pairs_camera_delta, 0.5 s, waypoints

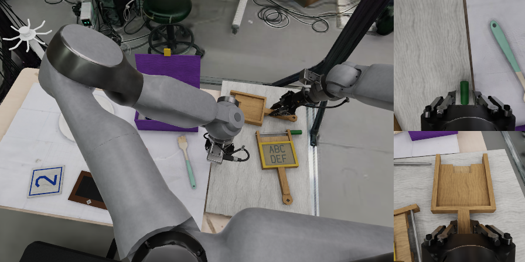R 284 -73 1000, -51 28 81, 26 -85 45, 22. L 75 92 921, 2 40 92, -97 -23 12, 29. Camera 872, 0 -47 -88

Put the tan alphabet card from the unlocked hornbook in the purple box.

R: position x=+0 y=+0 z=+0 grip=-22 | L: position x=-4 y=-24 z=-36 rotation rx=-1.1 ry=+1.5 rz=-1.2 grip=+1
